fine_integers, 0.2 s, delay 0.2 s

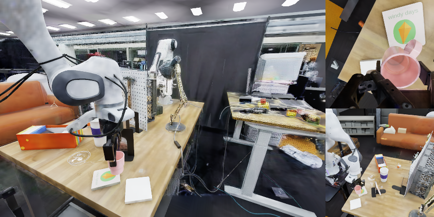R 424 -130 115, -1 -2 -100, 82 57 -2, 63. Camera 143 -470 444, 84 45 -31, 48 -88 3
42352,-12997,11461,14594,27805,-398,6331

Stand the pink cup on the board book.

43265,-19873,9942,14441,27924,-37,2364
